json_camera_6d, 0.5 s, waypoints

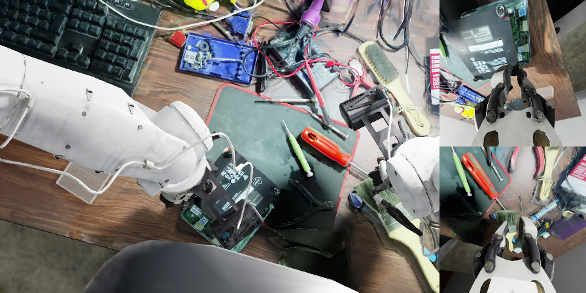R 269 27 923, 6 -2 100, 89 -45 -6, 22. L -40 75 937, 11 31 95, -77 63 -11, 10. Camera 1008, 0 -19 -98
{"right": {"position": [0.269, 0.027, 0.923], "rotation": [-0.451, -0.893, 0.006, 0.891, -0.450, -0.064], "gripper": 0.022}, "left": {"position": [-0.040, 0.075, 0.937], "rotation": [0.633, 0.712, -0.304, -0.767, 0.632, -0.114], "gripper": 0.010}}

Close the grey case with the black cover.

{"right": {"position": [0.270, 0.027, 0.923], "rotation": [-0.451, -0.892, 0.007, 0.890, -0.451, -0.065], "gripper": 0.022}, "left": {"position": [-0.046, 0.088, 0.935], "rotation": [0.630, 0.712, -0.310, -0.767, 0.632, -0.107], "gripper": 0.000}}
